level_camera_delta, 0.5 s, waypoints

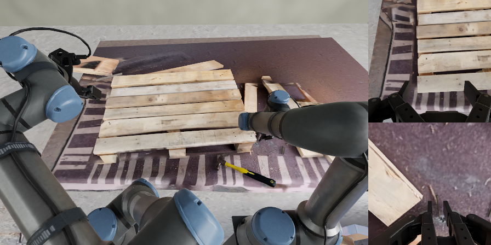R 400 874 605, 0 100 1, 59 1 -81, 20. L -365 476 504, -3 88 48, 100 2 3, 88. Camera 894, -1 77 64, 100 2 0

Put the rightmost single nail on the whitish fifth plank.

R500505500500500500499
